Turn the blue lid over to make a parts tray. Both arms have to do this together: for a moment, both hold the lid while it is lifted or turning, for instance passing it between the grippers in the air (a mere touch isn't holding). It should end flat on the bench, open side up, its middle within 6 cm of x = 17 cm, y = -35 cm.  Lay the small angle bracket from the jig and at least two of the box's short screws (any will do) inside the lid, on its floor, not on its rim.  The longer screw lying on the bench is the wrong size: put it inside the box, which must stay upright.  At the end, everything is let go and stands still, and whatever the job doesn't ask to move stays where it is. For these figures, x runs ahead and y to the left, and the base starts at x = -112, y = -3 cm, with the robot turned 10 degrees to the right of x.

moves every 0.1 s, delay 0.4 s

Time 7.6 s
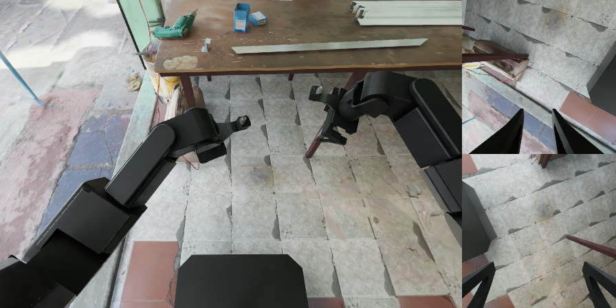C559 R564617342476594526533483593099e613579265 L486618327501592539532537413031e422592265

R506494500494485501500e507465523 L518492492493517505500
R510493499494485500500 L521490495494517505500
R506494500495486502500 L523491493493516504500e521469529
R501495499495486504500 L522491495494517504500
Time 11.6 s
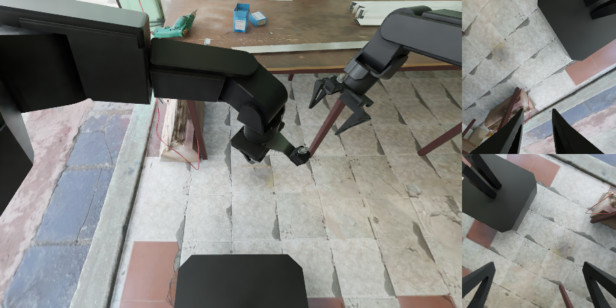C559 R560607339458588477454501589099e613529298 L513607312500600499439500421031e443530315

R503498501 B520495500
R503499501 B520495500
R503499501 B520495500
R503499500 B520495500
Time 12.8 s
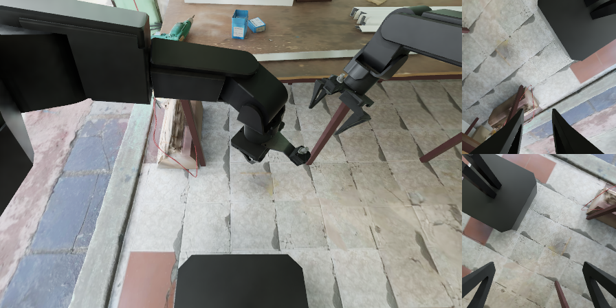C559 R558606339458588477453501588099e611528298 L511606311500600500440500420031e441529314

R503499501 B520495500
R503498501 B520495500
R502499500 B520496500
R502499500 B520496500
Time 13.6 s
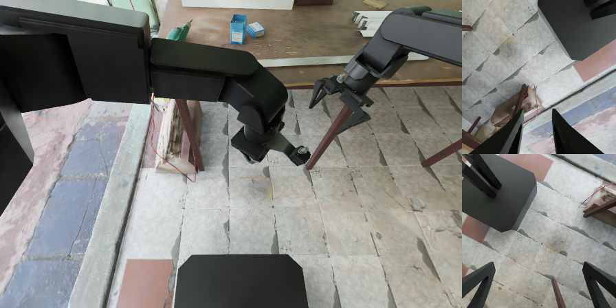C559 R557603336458588478454501589099e610525294 L511603309500600500439500421031e440526312

R502499500 B520495500
R502498500 B520495500
R502498500 B520495500
R502499501 B520495500
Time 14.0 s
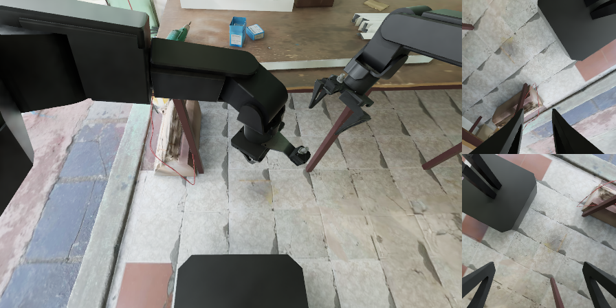C560 R562607340458588477453501588099e615530299 L516607312500600500440500420031e445530315

R503499501 B520496500
R502498500 B520496500
R502499500 B520496500
R503499501 B521495500
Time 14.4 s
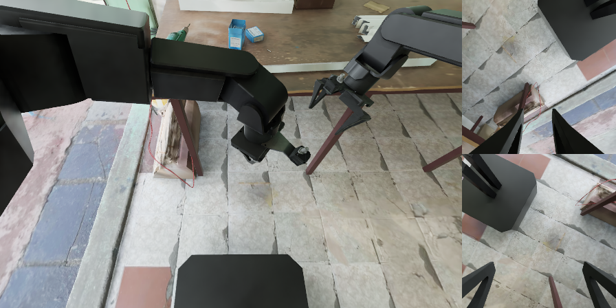C559 R561606339458588477453501588099e614529298 L514607312500600500440500420031e443530314

R503498501 B521495500
R502499500 B521495500
R502499500 B520495500
R502498500 B520495500
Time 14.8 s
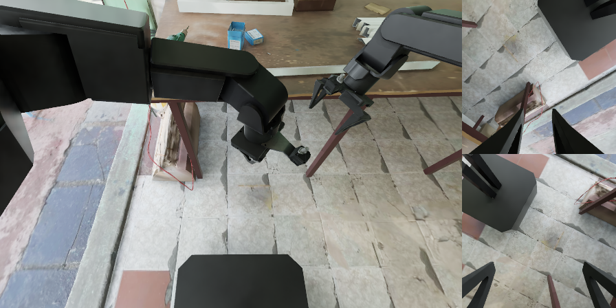C560 R559608336458588477454501589099e611531294 L512608309500600500439500421031e441531311

R502498501 B520495500
R503499501 B520495500
R502499501 B520496500
R502498500 B520496500
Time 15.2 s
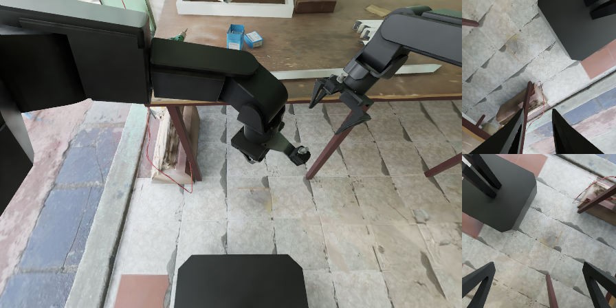C561 R559610338458588478454501589099e612533296 L512610311500600500439500421031e442534314

R502498500 B520496500
R502499501 B520495500
R503499501 B520495500
R502498501 B520495500
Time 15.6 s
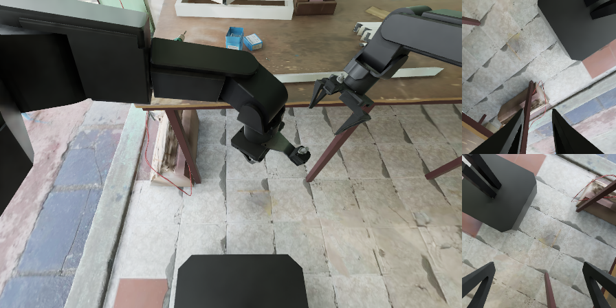C560 R560608336458588478454501589099e613530295 L513608309500600500439500421031e443531313

R502498500 B520495500
R502499500 B520495500
R502499501 B520495500
R503499501 B520495500
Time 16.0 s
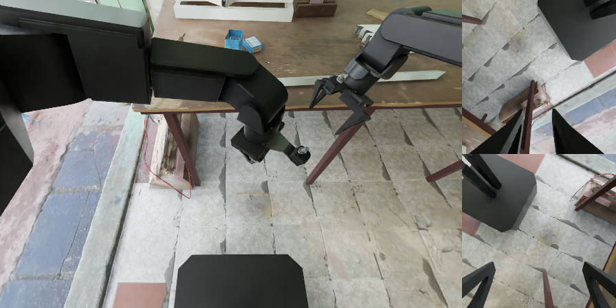C560 R558607339458588477453501588099e611529297 L512607311500600500439500420031e441530314

R502499500 B520495500
R502499500 B520496500
R502498500 B521496500
R502498500 B521496500
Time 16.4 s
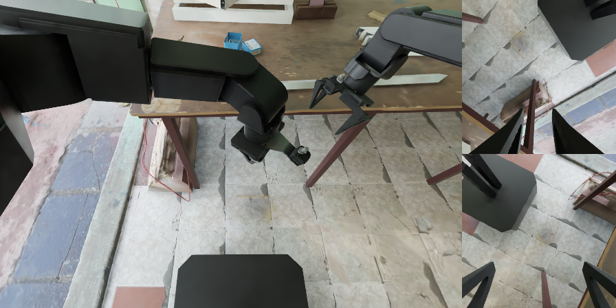C559 R557608346458588477453501588099e610531305 L511609318500600500440500420031e440532321

R502499501 B521495500
R503499501 B520495500
R502498500 B520495500
R502499500 B520495500
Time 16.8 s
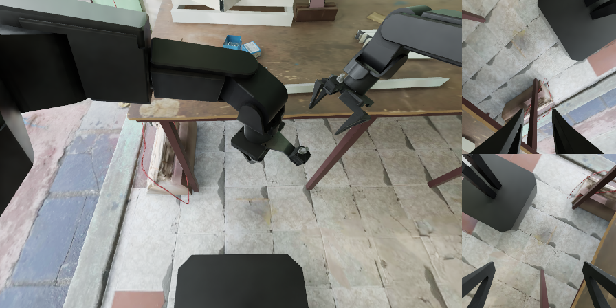C559 R561610340458588477454501589099e613533299 L514610313500600500439500421031e443533316

R502499501 B520495500
R502499500 B520495500
R502498500 B520495499
R502498500 B520495500
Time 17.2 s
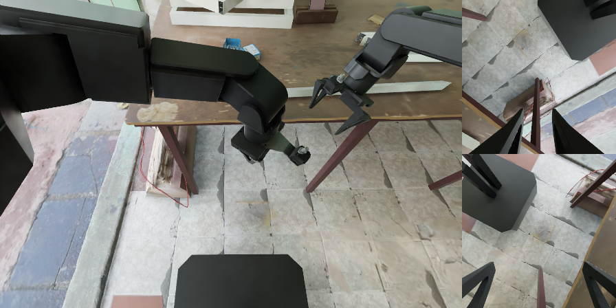C560 R558607339458588477453501588099e611529298 L511607311500600500440500420031e441530314

R502499501 B520496500
R503499501 B520496500
R502498501 B520496500
R502498500 B520495500
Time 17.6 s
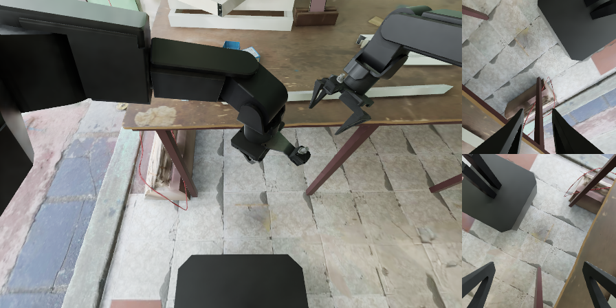C560 R560610335458588477454501589099e613533293 L514610308500600500439500421031e443534311

R502499500 B520495500
R502499501 B520495500
R503498501 B520495500
R502499500 B520495500
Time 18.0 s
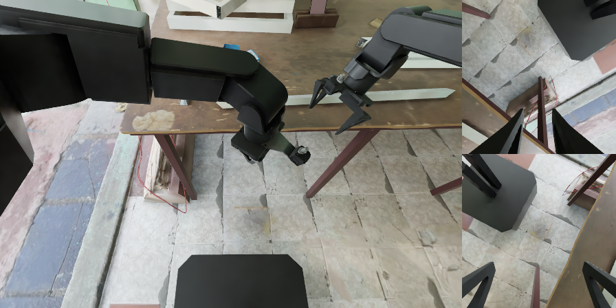C559 R558606342458588478454501589099e611528301 L512606315500600500439500421031e441529318

R502498500 B520495500
R502498500 B520495500
R502498501 B521496500
R503499501 B521496500
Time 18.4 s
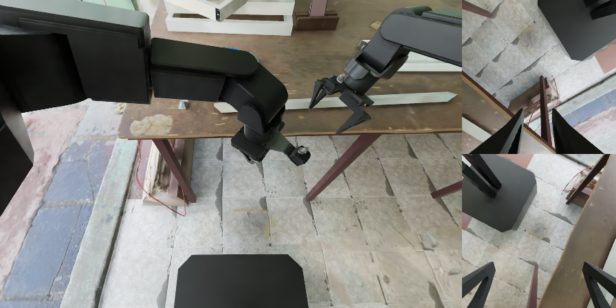C561 R559608335458588477453501588099e612530294 L513608307500600500440500420031e442531309

R503499501 B521496500
R502498500 B520495500
R502498500 B520495500
R502499501 B520495500
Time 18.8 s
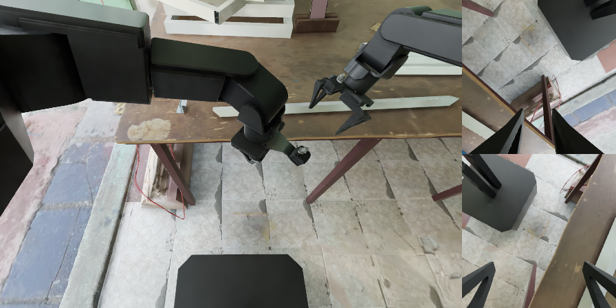C560 R559608338458588478454501589099e612531296 L513609311500600500439500421031e442532314

R503499501 B520495500
R502498500 B520495500
R502498500 B520495500
R502499501 B520496500
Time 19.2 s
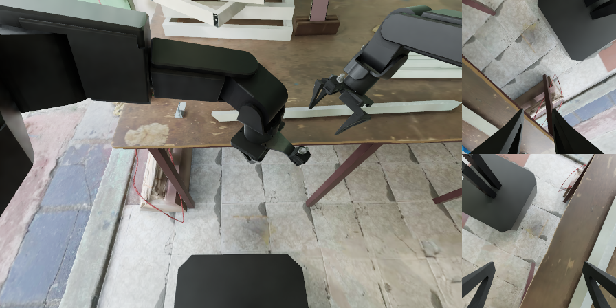C560 R559608337458588477454501589099e612530295 L512608309500600500439500420031e442531312

R503499501 B520496500
R502498500 B520496500
R502498500 B520495500
R502499501 B520495500
